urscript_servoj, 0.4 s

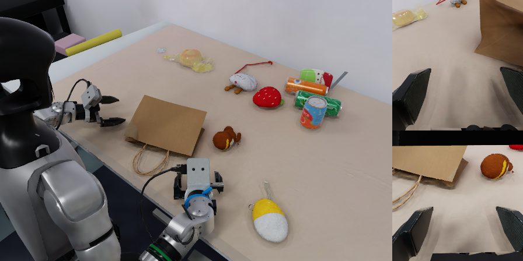R joints 1 -37 -8 -19 25 21 43, 282 -147 30, 68 64 -35, 69 -72 3, 82. L joints 10 31 15 -25 -16 20 -27, 292 205 36, 90 -34 -28, -40 -90 -18, 82. Camera -70 -476 640, 53 50 -69, 69 -72 0
servoj([0.0131, -0.6452, -0.1323, -0.3236, 0.4321, 0.3715, 0.7533]) # right
rq_move(0) # right
servoj([0.1714, 0.5464, 0.2583, -0.4341, -0.2861, 0.3418, -0.4642]) # left
rq_move(0) # left

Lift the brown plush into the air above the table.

servoj([-0.0666, -0.6745, -0.1619, -0.4295, 0.4960, 0.5894, 0.6710]) # right
